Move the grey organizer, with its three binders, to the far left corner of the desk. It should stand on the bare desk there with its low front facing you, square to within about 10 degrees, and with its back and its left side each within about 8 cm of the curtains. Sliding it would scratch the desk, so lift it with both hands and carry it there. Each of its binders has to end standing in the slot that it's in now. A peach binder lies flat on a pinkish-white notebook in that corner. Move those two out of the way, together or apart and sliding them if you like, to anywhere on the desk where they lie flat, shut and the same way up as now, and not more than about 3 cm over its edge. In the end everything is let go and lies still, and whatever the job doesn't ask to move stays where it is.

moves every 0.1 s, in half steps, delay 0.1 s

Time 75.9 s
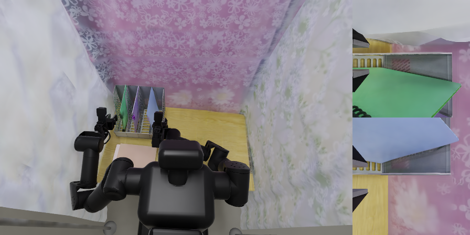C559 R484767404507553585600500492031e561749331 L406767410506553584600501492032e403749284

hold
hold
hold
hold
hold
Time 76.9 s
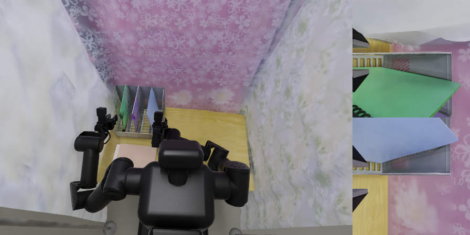C559 R484767404507553585600500492031e561749331 L406767410507553584600500492032e404749284

done
